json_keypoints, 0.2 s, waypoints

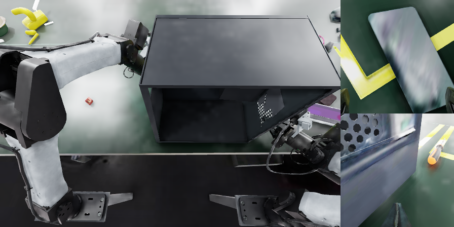R 283 -334 63, 78 56 -27, 58 -81 -2, 0. L 490 94 64, 40 -27 -87, -50 -86 4, 95. Camera 54 6 554, 45 1 -89, 2 -100 0
{"right": {"points": [189.4, -402.1, 95.2, 277.3, -326.3, 63.3, 289.0, -342.5, 62.9]}, "left": {"points": [441.6, 126.9, 168.5, 460.9, 44.1, 66.1, 518.8, 143.8, 61.4]}}

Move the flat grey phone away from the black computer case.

{"right": {"points": [189.5, -402.2, 95.3, 277.4, -326.2, 63.5, 289.1, -342.5, 63.2]}, "left": {"points": [460.4, 112.4, 171.5, 484.0, 32.5, 67.3, 537.9, 135.8, 65.5]}}
